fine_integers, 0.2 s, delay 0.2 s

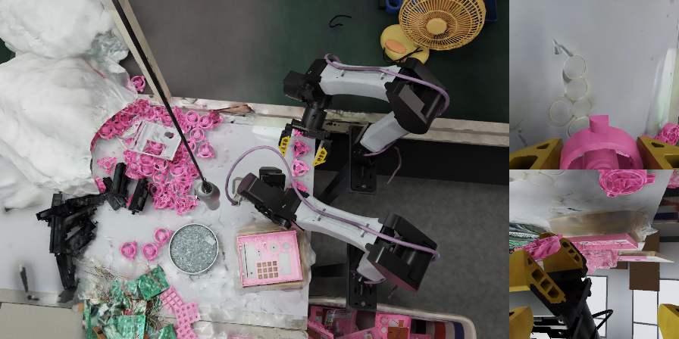R 199 -112 129, 23 83 -51, -97 23 -5, 78. L 283 -49 78, 18 -54 -82, 1 -84 55, 45. Camera 295 203 1088, 2 -27 -96, -100 -8 0
19916,-11225,12862,-13848,17007,7276,7764,28330,-4858,7799,25531,873,2294,4477

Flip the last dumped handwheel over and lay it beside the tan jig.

20173,-10454,13130,-12950,16370,7019,7802,25068,-5065,11851,21680,-2572,1439,3452
